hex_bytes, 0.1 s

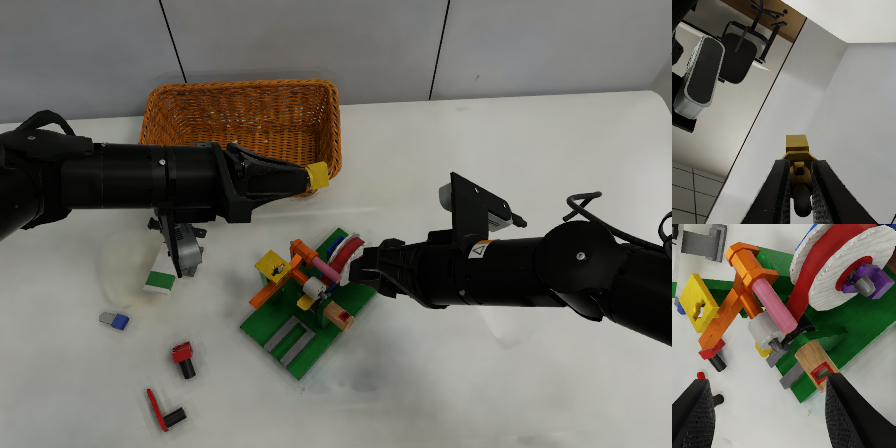R 45 517 251, -66 69 31, 74 66 11, 47. L -45 429 313, 91 34 24, -39 48 79, 9. Camera 684, 0 85 52, 100 0 0

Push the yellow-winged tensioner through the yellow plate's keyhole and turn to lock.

8457B67E08527E38DC85280E8008017F980680CFFF
